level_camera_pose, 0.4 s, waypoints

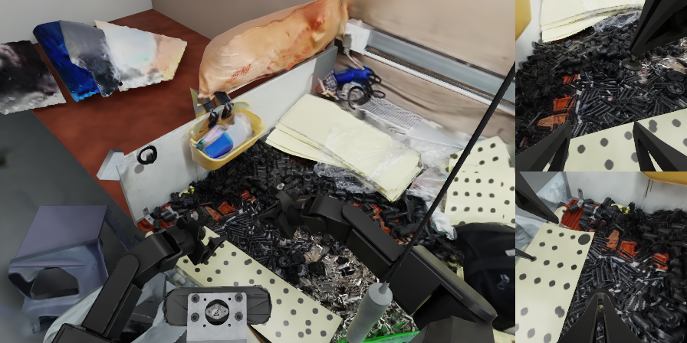R 40 726 552, -74 57 36, 44 0 90, 5. L -81 737 517, 65 41 64, 64 16 -75, 59. Camera 855, 2 71 70, 100 -3 0
R510682388426557536544500590005 L480684379565541564564516425059

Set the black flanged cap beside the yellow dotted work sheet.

R510682388426557536544500590000 L499683383575538555550522416061
